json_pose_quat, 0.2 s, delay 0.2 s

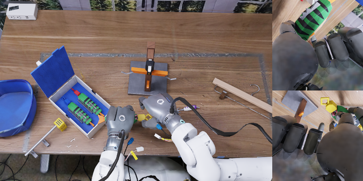R 390 17 218, 11 13 -99, -99 -3 -11, 37, tips -74 -138 227, -72 -184 229, -35 -148 128, -15 -150 123, 1 -156 118. L 393 87 160, 33 16 -93, 94 5 34, 47, tips -61 142 222, -61 201 222, -27 155 120, -5 155 118, 13 161 109. Camera 53 51 1195, 40 -1 -92, -1 -100 0
{"right": {"position": [0.390, 0.017, 0.218], "rotation": [0.083, -0.718, 0.691, 0.006], "gripper": 0.037, "thumb": [-0.074, -0.138, 0.227], "index": [-0.072, -0.184, 0.229], "middle": [-0.035, -0.148, 0.128], "ring": [-0.015, -0.150, 0.123], "little": [0.001, -0.156, 0.118]}, "left": {"position": [0.393, 0.087, 0.160], "rotation": [0.069, 0.666, 0.721, 0.175], "gripper": 0.047, "thumb": [-0.061, 0.142, 0.222], "index": [-0.061, 0.201, 0.222], "middle": [-0.027, 0.155, 0.120], "ring": [-0.005, 0.155, 0.118], "little": [0.013, 0.161, 0.109]}}

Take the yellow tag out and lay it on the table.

{"right": {"position": [0.388, 0.025, 0.204], "rotation": [0.088, -0.711, 0.697, 0.002], "gripper": 0.039, "thumb": [-0.074, -0.139, 0.227]}, "left": {"position": [0.390, 0.093, 0.161], "rotation": [0.056, 0.667, 0.718, 0.192], "gripper": 0.000}}
